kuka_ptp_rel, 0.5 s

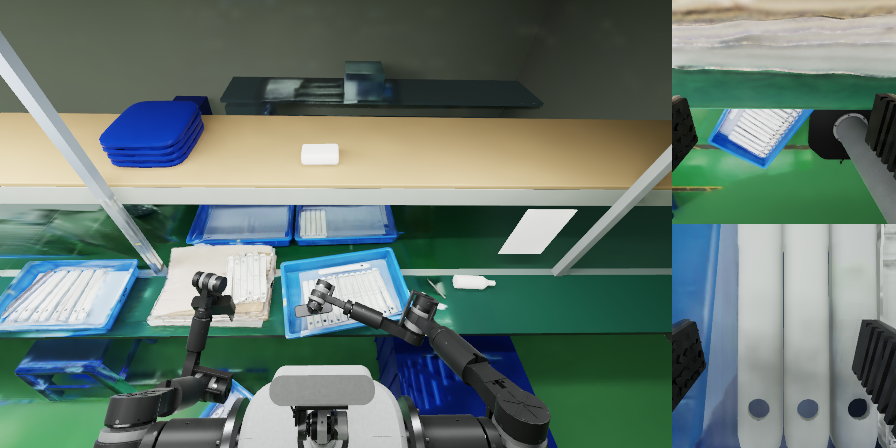R joints -35 103 20 -64 26 84 58, 522 60 68, 41 7 -91, 17 -99 0, 66. L joints -110 -90 102 -110 -6 130 -16, 477 435 97, -1 -1 -100, 2 -100 1, 80. Camera -85 -8 1253, 69 -2 -72, -1 -100 2

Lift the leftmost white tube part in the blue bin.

R: PTP_REL {A1 -0.88, A2 -0.13, A3 -0.19, A4 1.14, A5 -0.56, A6 -1.67, A7 -0.49}
R: GRIP(19.4)
